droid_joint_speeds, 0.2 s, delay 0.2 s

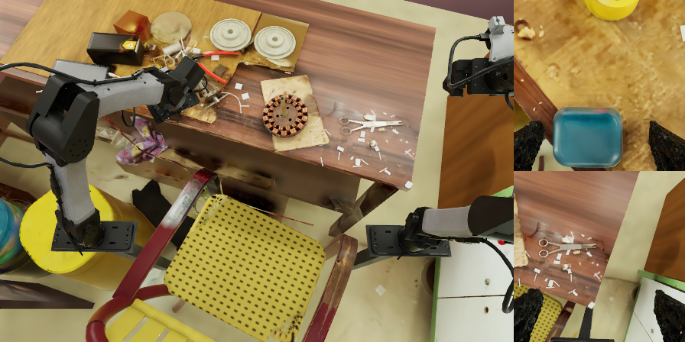R joints -13 78 98 -84 -6 -13, 277 -454 298, 44 1 -90, 2 -100 0, 94. L joints -34 116 76 -36 -27 -64, 388 242 23, 43 26 -87, 54 -84 1, 90. Camera -157 -10 888, 36 0 -93, 1 -100 1

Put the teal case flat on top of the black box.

[0.00, 0.00, 0.00, 0.00, 0.00, 0.00, 0.00, 0.00, -0.01, -0.01, 0.00, 0.00, 0.00, 0.05]
